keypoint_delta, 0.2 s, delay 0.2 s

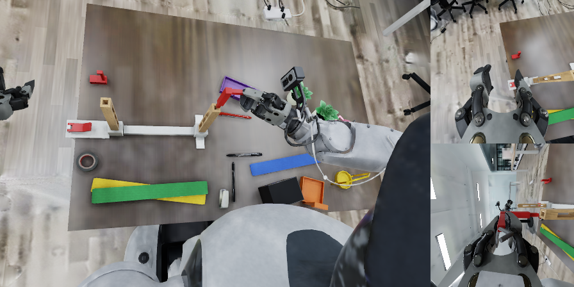R 215 524 273, -89 0 45, 0 100 0, 11. L -300 605 275, 10 56 82, 99 0 -12, 47. Camera 875, 25 94 25, 97 -26 0

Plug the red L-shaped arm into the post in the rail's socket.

R500508502501511500501488500 L500500500505500500496500500
